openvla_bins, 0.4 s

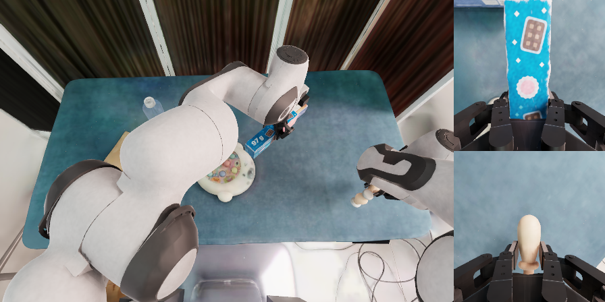R 487 125 809, 2 45 89, 57 73 -38, 27. L 151 -66 821, 3 44 90, 67 66 -34, 39. Camera 869, -2 -41 -91

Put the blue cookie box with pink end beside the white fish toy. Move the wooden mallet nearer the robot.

142 153 119 129 138 147 1 145 151 122 127 116 102 116
